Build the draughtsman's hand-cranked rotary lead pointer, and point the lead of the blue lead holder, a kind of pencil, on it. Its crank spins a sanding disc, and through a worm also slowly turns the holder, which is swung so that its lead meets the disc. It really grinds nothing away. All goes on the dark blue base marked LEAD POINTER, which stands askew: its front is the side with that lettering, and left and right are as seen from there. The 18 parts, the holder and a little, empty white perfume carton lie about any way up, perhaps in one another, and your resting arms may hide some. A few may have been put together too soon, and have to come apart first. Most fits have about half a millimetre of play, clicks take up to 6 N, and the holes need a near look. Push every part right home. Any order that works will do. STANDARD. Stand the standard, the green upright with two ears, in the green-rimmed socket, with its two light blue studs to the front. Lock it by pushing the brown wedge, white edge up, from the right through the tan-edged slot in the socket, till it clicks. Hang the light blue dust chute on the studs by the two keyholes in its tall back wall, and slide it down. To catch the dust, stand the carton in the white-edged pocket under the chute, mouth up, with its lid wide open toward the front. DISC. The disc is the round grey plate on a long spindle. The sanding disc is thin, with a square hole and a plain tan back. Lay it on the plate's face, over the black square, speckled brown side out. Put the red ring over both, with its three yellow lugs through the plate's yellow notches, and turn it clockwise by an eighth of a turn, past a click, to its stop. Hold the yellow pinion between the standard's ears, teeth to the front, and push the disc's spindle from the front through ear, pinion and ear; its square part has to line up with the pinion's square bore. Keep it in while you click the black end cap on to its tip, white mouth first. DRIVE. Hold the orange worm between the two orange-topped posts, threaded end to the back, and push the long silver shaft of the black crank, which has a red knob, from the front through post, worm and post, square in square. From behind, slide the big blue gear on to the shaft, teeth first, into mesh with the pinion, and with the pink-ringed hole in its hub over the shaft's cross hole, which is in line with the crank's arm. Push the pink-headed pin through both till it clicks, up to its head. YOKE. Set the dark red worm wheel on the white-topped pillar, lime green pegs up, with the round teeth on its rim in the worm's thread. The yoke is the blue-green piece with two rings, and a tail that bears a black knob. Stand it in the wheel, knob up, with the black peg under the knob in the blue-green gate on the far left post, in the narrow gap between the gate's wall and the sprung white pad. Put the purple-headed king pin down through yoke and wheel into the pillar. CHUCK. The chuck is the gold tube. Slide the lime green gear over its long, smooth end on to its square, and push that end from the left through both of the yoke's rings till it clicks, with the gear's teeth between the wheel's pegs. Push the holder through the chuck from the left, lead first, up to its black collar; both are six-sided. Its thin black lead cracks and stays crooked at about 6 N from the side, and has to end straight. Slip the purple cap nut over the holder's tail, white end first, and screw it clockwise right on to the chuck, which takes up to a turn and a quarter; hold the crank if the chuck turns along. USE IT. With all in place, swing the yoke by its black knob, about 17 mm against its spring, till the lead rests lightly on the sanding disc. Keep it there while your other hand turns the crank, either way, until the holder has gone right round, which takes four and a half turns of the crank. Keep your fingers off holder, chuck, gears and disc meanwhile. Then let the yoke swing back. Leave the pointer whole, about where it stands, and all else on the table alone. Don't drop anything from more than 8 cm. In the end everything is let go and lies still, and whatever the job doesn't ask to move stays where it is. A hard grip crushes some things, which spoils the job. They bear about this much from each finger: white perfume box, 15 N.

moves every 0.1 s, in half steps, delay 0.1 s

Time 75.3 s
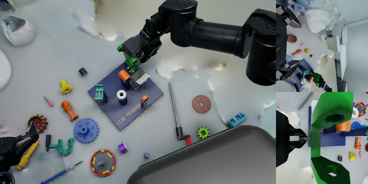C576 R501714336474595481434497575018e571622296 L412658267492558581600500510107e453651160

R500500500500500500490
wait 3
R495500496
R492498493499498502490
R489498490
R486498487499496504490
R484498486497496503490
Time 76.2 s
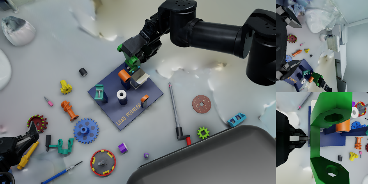C576 R501714336475595482435497576018e571622296 L412658267492558581600500510107e453651160

R484498486
R484498486
R484498486
R486498487
R486498487
R486498487
R486498487
R486498487
R492498493499498502514
R499500497500500500510
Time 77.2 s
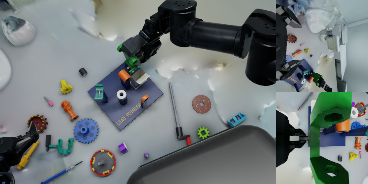C576 R501714336475595481434498575018e571622296 L412658267492558581600500510107e453651160

R499500497500500500507
R505502504
R510486508
R513470511
R518460515
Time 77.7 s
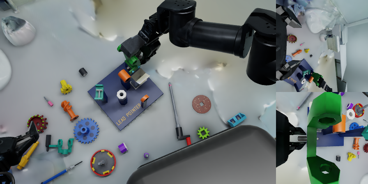C576 R500712335474595480434498575027e572621296 L412658267492558581600500510107e453651160

R516458514
R513476511
R508492507
R505500504
R505502504
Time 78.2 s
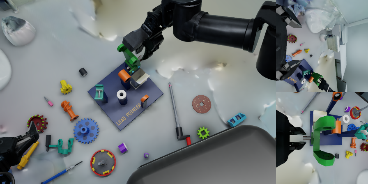C576 R502706337474595481434497575027e577618298 L412658267492558581600500510107e453651160

R505502504
R504502501
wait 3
R520502490498492499500
R537504479497484501500
R555508470496478501500
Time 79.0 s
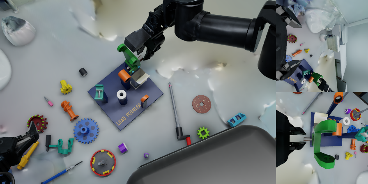C576 R505706335475594479430497571027e580618298 L412658267492558581600500510107e453651160

R565510463494474498500
R562510468496476499500
R562510468496478499500
R565510463496476499500
R562510466496476499500
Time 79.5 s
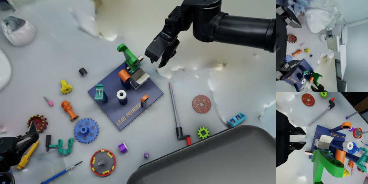C576 R518707328480594471417500556027e589617297 L412658267492558581600500510107e453651160

R564510467494476500500
R565508465494474500500
R565510469496478499500
R562508468496476499500e532504488
R563508462496474499500e530506485
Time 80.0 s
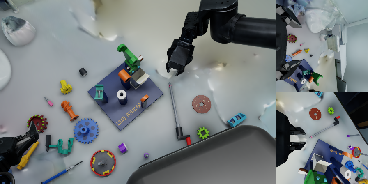C576 R536709319489592464406502533027e598615295 L412658267492558581600500510107e453651160

R558510465496478501500
R560508466494478500500
R565508465494476500500
R562508468496476499500
R562510468496476499500
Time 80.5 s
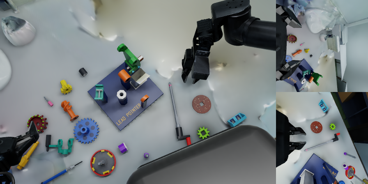C576 R551711311498591459401503512027e604615293 L412658267492558581600500510107e453651160

R563508464494476500500
R560508468494478500500
R562508468496478499500
R563508464496474499500
R561506464494476500500
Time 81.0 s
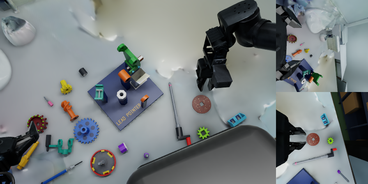C576 R564712304507590456400503491027e608614291 L412658267492558581600500510107e453651160

R558506465494478500500
R563508464496476501500
R558506465496476501500
R557504464494476500500
R558506465494476500500e520506484
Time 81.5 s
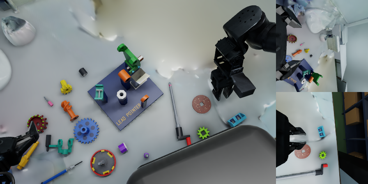C576 R580714295517588456405502469027e612613289 L412658267492558581600500510107e453651160

R554506466494478500500e520506484
R530504474496488501500
R524502481497490501500
R527502484497488501500
R527502482496490501500
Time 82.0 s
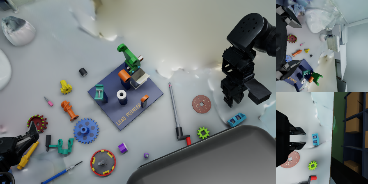C576 R590715290524587456411502455027e616614286 L412658267492558581600500510107e453651160

R520502484497492501500
R517500487498494499500
R515500488498494499500
R511500491498494499500
R510500491
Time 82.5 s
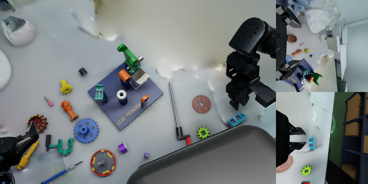C576 R595715287527586457414501449027e618613285 L412658267492558581600500510107e453651160

R510500491497496501500e500488506
R511500491e502486507
R511498498500494500500
R504500499
hold
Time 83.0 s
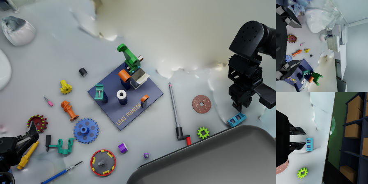C576 R597716286528586457416501446027e618612286 L412658267492558581600500510107e453651160

hold
hold
R501504496
R502506494
R503510492
R503512492
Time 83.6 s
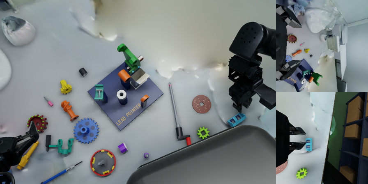C576 R598716285528586457416500446027e618612286 L412658267492558581600500510107e453651160

R499508496
R501506496
R501508496
R502510494502500501500
R502510494e501492503
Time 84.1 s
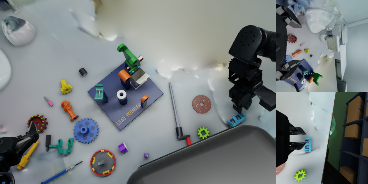C576 R598719284528586458416501445027e618612285 L412658267492558581600500510107e453651160

R503510492e499492504
R507508498
R501508498
R501510496
R503512492
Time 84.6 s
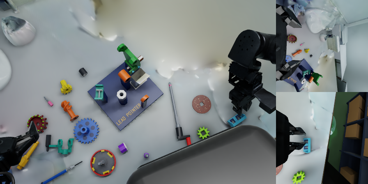C576 R599721283528586458416500446027e618612286 L412658267492558581600500510107e453651160

R503512492
R503512492
R502512494
R503510492
R503510492
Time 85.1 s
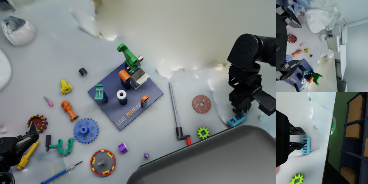C576 R600723282528586458416500446027e618613285 L412658267492558581600500510107e453651160

R502508494
R501504496
hold
hold
R500502500500502500474
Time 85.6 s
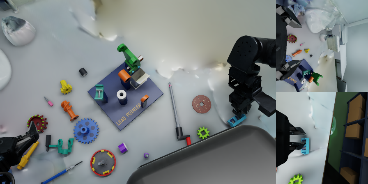C576 R600724281528586458416500445027e618614285 L412658267492558581600500510107e453651160

R500502500500502500474
R500500500500500500485
R499500497
hold
hold
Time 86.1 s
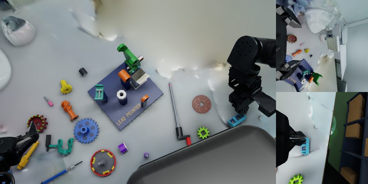C576 R600724281528586458416500446003e618613285 L412658267492558581600500510107e453651160

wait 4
R498478499
R496458499
R469440517513498511498
R438432532527496520498
R424432537530498523498
